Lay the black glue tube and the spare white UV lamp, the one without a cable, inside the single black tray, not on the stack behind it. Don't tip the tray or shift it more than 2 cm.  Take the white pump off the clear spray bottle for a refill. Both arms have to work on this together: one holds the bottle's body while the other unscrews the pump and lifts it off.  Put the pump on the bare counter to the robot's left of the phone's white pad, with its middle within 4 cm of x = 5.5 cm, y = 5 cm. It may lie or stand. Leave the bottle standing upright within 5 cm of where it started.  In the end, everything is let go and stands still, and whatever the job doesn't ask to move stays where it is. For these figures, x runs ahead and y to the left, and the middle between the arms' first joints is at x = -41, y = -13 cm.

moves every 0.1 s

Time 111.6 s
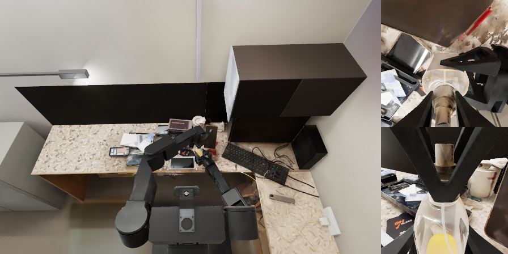C555 R504812421451501587587500549043e567792315 L506801419497600501553502415026e445731375

L500497498500458497490
L500496498500459497490e501503499
L501492498500460498490e507496501
L501487500501463501490
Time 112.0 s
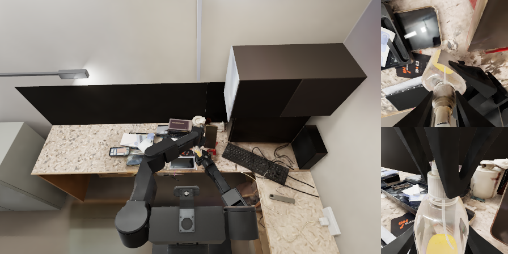C555 R503812420449501586586500551043e567792315 L504800418499600499596501472026e445734374

L504484500501474500490
R502501501 L506482501500484498490
R502502501 L505485502500492498490
R502503501 L506489502e503487503
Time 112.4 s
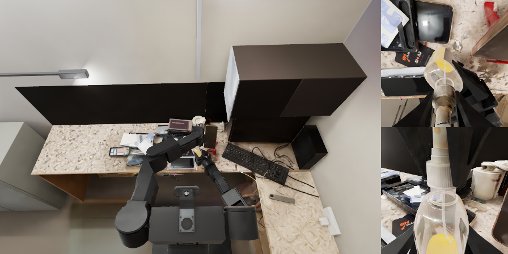C555 R503812420449500586586500551043e567792315 L505798418499600499600501493026e448733374

R502503501 L505492502e503489503
R501503500 L502491503
R500503500 L503495501
L503495501
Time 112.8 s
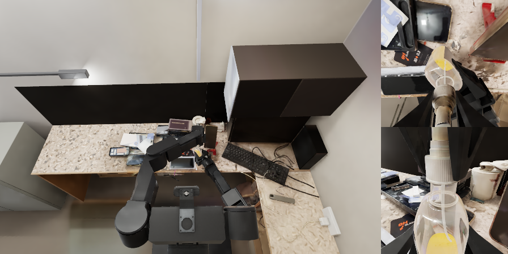C555 R503812420449500586586500551043e567792315 L505797418500600499600500494027e448731375

L503496501
L503496501
L502496501
L502498500
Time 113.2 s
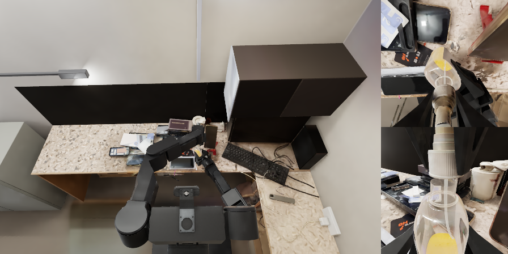C555 R503812420449500586586500551043e567792315 L505796419500600499600500493027e448731375

hold
hold
hold
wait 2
L500493500
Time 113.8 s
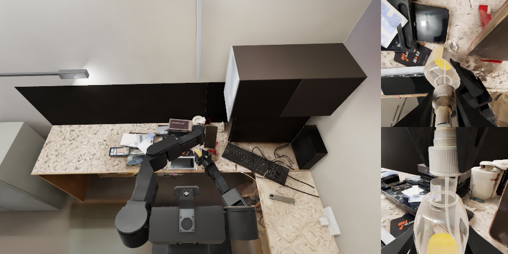C555 R503812420450500586586500550043e567792315 L506796419500600499600500493027e449731375

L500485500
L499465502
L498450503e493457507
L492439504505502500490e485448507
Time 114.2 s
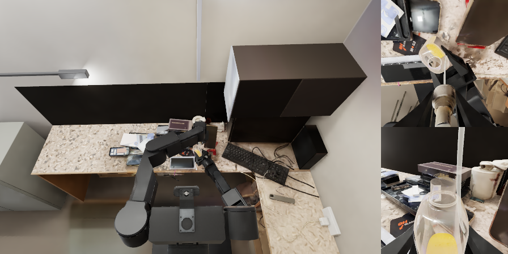C555 R503812420450500586586500550043e567792315 L509781416502600497600498492022e446721376

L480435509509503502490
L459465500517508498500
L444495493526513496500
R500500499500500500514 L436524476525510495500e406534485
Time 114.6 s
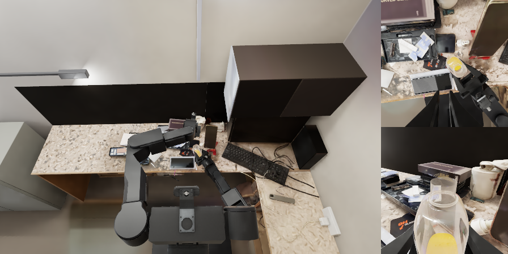C555 R503812420449500586586500551043e567792315 L492768420504595530598502482012e429712377

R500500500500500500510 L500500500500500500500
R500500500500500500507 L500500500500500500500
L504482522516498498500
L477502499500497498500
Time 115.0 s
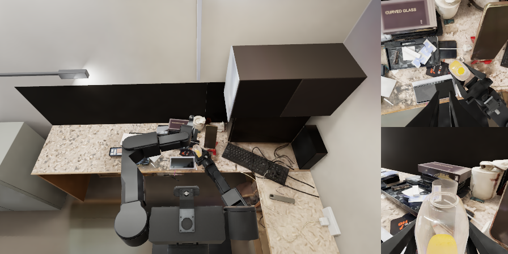C555 R503812420449500586586500551052e567792315 L491767419506593537598502479012e423714376

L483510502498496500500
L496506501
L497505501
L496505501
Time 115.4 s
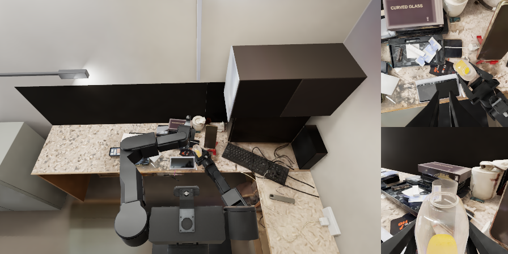C555 R503812420449500586586500551052e567792315 L489769419505593536598502481012e421715375

L497504500
L497502501
L498500501
hold
hold
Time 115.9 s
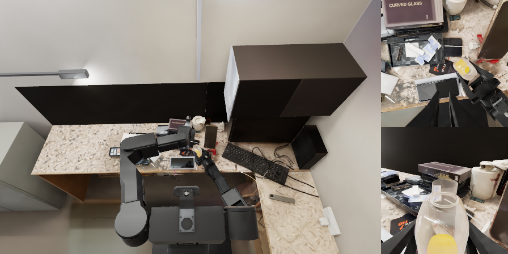C555 R503812420449500586586500551052e567792315 L489769419505593536598502481012e420715375

R500500500500500500478 L500503503500504501500
R500500500500500500478 L501506504500508502500
R500500500500500500487 L499513508500516505500
R500500500500500500488 L498520511501524507500
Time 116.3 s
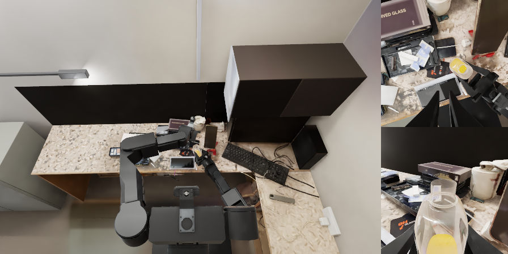C555 R503812420449500586586500551043e567792315 L493772419511593534591504460012e420715375

R500498499500500500488 L493525515503527509500
R501496498500500500488 L492526517504529510500
R504494494 L493528517505530510500
R506494489 L494526519506530509500
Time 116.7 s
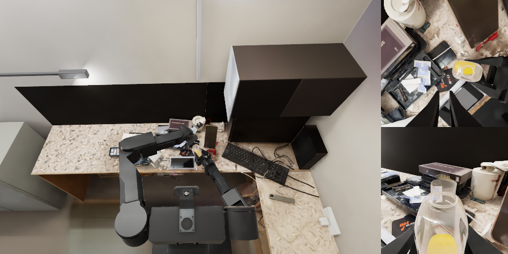C555 R502811419449500586586500551043e568792314 L496782423518592534560517422012e420715375

R509496484 L494527521507529508506e505504501
R514500483 L496529523507529507506e511506502
R514500485 L500536522506529505506
R511498487 L504544522507530505500
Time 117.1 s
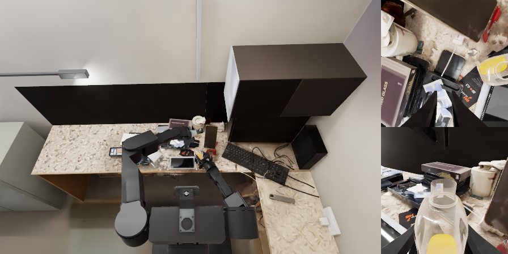C555 R505811414449500586586499551043e571793309 L497793431530589534515530406018e424717376

R508497490 L504543521506525505500
R507498493 L500541523506518504500
R506499496 L498529518504511503500
R505499497 L496520513502504503500
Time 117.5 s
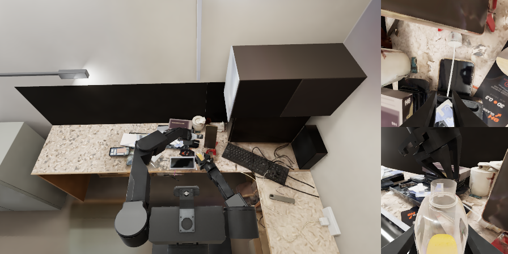C555 R506811413449500586586499551043e572793307 L499807437536588531490537407019e437721377

R504499497 L497508508502502502500
R504499497 L498502504
R503500498
R502500499
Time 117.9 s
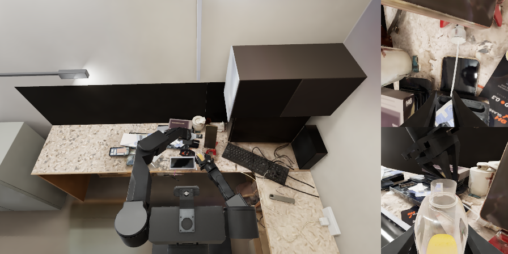C555 R507811412449500586586499551043e572793307 L498808439536588532490538408019e439722377

hold
hold
hold
hold
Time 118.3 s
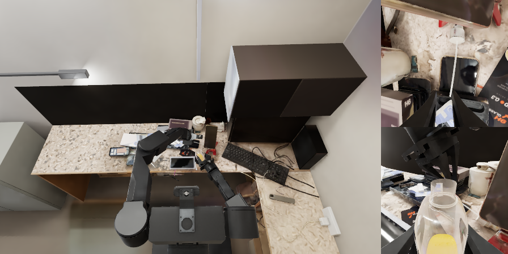C555 R507810412449500586586499551043e572793307 L498809438535588532489538408019e440722377

hold
hold
hold
L502504501
L503509501
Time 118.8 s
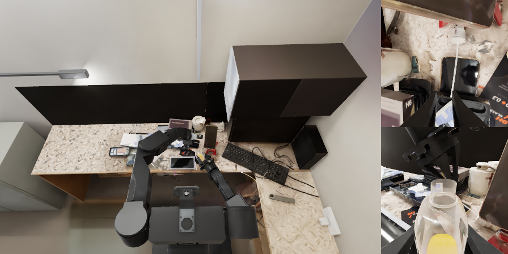C555 R507810412449500586586499551043e572793307 L498809439535588532489538408019e440722377

L504517500500501501505
L504526497499501501505
L504528497
L503526500
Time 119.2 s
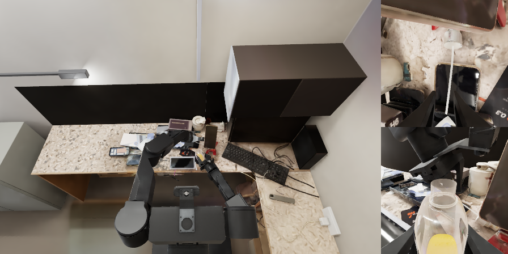C555 R507810412449500586586499551043e572793307 L501817439536588531487538408022e448727375

L501520502
L499516503
L498511501
L498509501
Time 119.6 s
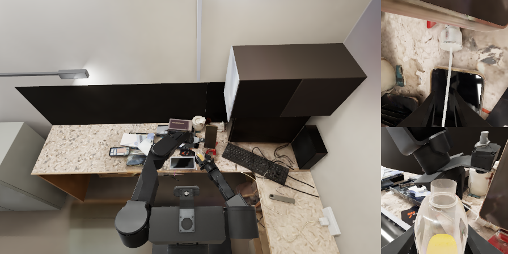C555 R507810412449500586586499551043e572793307 L502821440535588532487538408022e454731374

L498506499
L499505499
L500504497
L500504497
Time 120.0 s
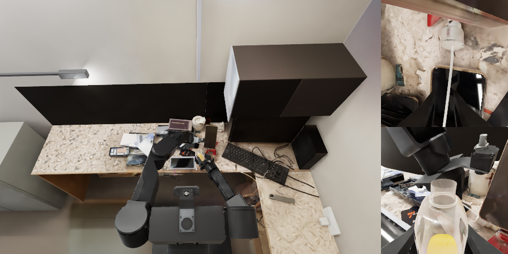C555 R507810412449500586586499551043e572793307 L502822440535588532487538408022e455731374

L500504497
L500504496
L500503497
L500502498
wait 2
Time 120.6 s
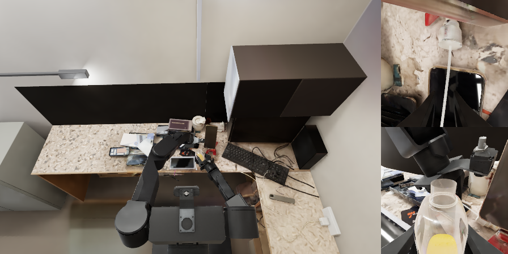C555 R507810412449500586586499551043e572793307 L501822440535588532487538408022e455732374

L500501499500500501477
L499501499500500501477
L500500500500500500490
hold
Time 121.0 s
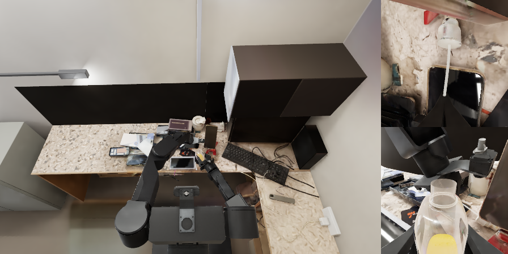C555 R507810412449500586586499551043e572793307 L501823440534588532487538408000e455732374

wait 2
L499496500
L498493500
L496485500
L489477504
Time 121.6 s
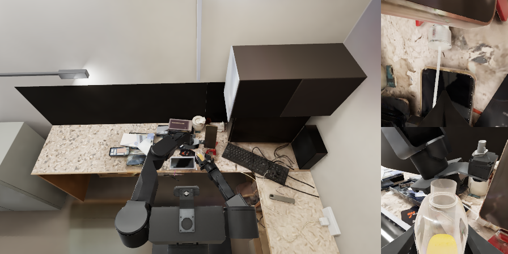C555 R507810412449500586586499551043e572793307 L500823437533590530486536408000e451731374

L479468508
L476465508
L476468505
L478471503
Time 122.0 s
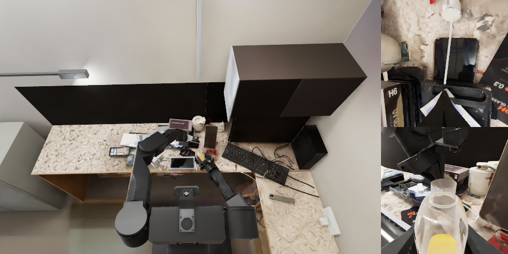C555 R507810412449500586586499551043e572793307 L489814439532589531487537408000e438724376

L486476502e472489500
L492479503e479492499
L500486502500500497500
L502491501
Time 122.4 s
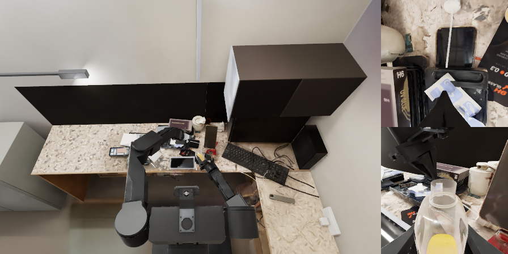C555 R507810412449500586586499551043e572793307 L486810439533589530486536408000e432722376

L502490504
L502490504
L502490504
L503490504
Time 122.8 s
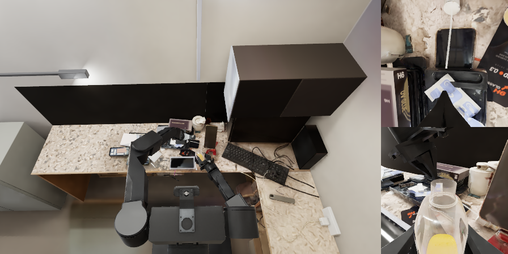C555 R507810412449500586586499551043e572793307 L486809439533589530486536408000e432721376

L501492504
L500495503
L499498501
hold
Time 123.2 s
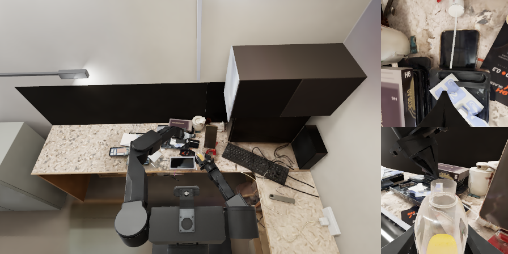C555 R507810412449500586586499551043e573793306 L486808440534589531487537408000e432721376

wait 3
R501498499 L502500500500500498514
R502495498 L505501499500500497506
R505491493 L510502497501501495510
R507489489 L515505495500501493500
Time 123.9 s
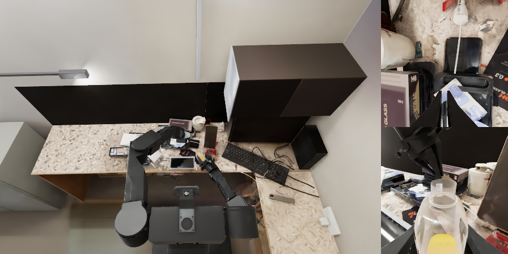C555 R508809411449500586586499551043e573793305 L488806441538587532488539409006e431721376

R508491487 L520508491500502491516
R507494487 L525513490500502489513
R506496491 L528518485499503489518
R504497494 L529519486499503490513
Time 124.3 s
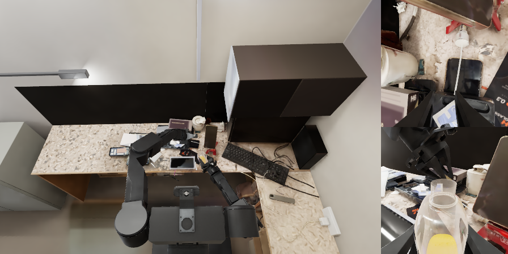C555 R511807406449500586586499551043e577792300 L497807439553578533493542410029e431725376

R502498498 L531519487500503491516
L534519489500502492510
L528520490499501494510
L522521493500501496506
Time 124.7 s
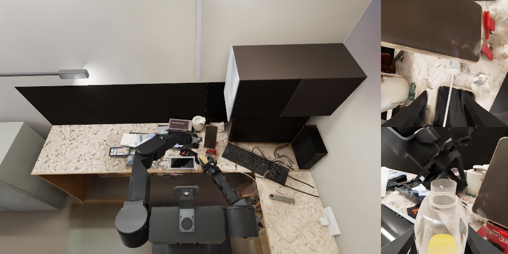C555 R511807405449500586586499551043e577792300 L508811435564571531495543410043e436731375

L517518495500500497507
L515517496500500498500
L511514496
L508513497
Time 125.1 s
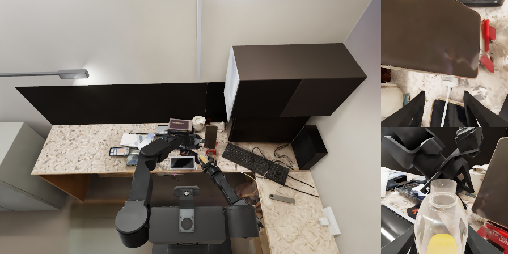C555 R511807405449500586586499551043e577792300 L513814434566568531496544410048e440734374

L504510497
L503509497e503509497
L503509496
L504508496
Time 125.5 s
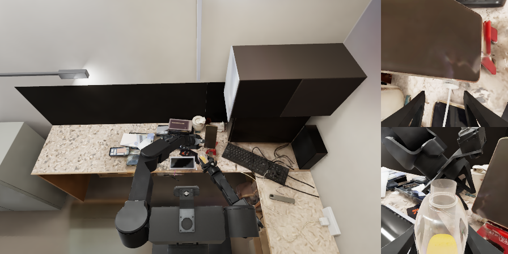C555 R511807405449500586586499551043e577792300 L513814435566568531496545411048e441735374

L501509496
L501508497
L502507496
L502504498
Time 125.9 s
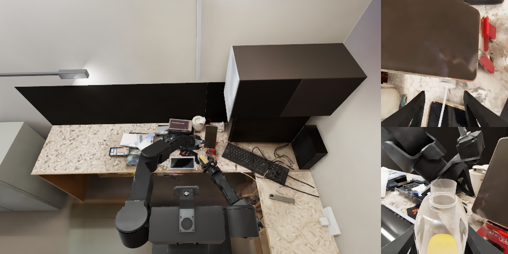C555 R511807405449500586586499551043e577792300 L513816434566569531497544410048e441736374

L502501499
hold
hold
hold
L501503501
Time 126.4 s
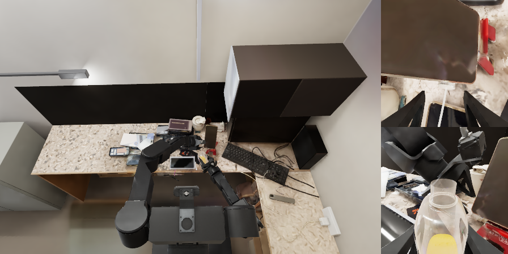C555 R511807405449500586586499551043e577792300 L514817434566569531496544410048e442737373

L503505501
L506509501
L507511501
L506513502500500501494
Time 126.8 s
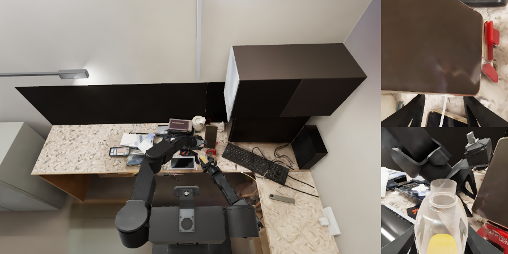C555 R511807405449500586586499551043e577792300 L517819435567568531497544410047e447738373

L504513503500499501494
L501511504500499501493
L500510503
L499507503
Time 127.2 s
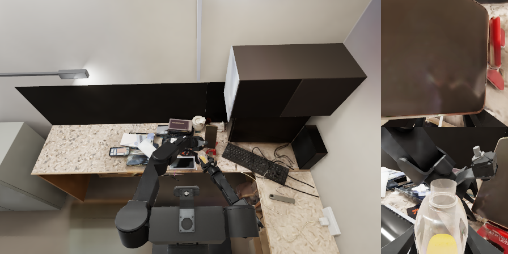C555 R511807405449500586586499551043e577792300 L519822435567568531497544410040e454740371

L499506502
L498504501
L498503500
L498502499
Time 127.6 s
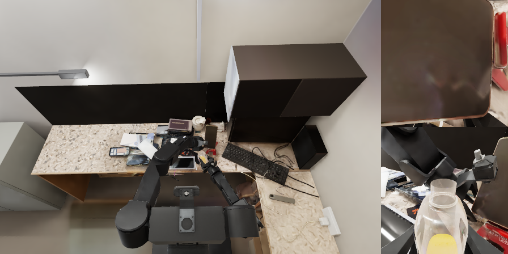C555 R511807405449500586586499551043e577792300 L519823436566568531497544410040e456741371

L499502499
L499502499
hold
hold
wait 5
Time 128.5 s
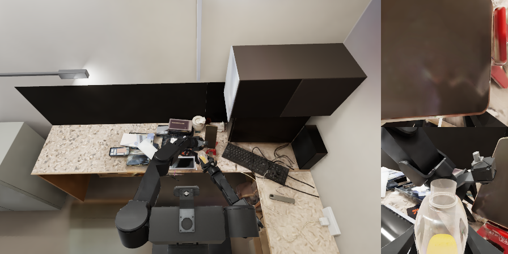C555 R511807405449500586586499551043e577792300 L518823436566568531497544410040e456741371

L501500499500500500474
L500500500500500500474
L501500499500500500486
L500500500500500500487
L501500499500500500487
L499498499
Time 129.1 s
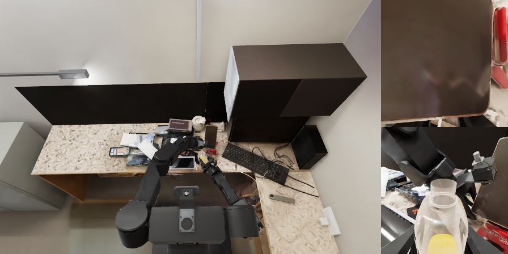C555 R511807405449500586586499551043e577792300 L518823436565569532497545411028e456741371

L498496498
L494490496
L487486498
L481480499
